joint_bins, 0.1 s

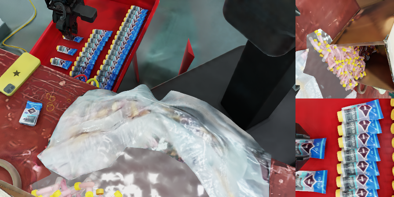R joints -46 -65 104 -45 26 -38 20, 271 -591 -146, 0 0 -100, 83 55 0, 26. L joints 30 24 67 -155 2 78 -86, 259 424 255, 75 -32 -57, -39 -92 1, 105. Camera 528 246 802, -30 -39 -87, -79 61 0

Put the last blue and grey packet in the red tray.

128 127 128 127 128 128 129 136 128 128 128 128 128 128 128 255
